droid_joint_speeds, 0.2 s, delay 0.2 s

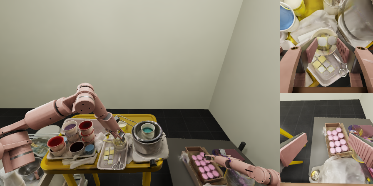R joints -103 85 115 -98 32 45 -15, 564 -439 -129, 72 3 -69, 1 -100 -4, 81. L joints -142 -89 140 -88 -40 92 -41, 527 104 71, 19 -26 -94, -56 -82 11, 42. Torso joints 81. Base. Camera 53 -1 610, 87 0 -50, 0 -100 0

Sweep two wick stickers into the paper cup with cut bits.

[0.00, 0.00, 0.00, 0.00, 0.00, 0.00, 0.00, 0.00, 0.00, 0.00, 0.00, 0.00, 0.00, 0.00, 0.00, 0.30, 0.000, 0.000, 0.000, 0.00]
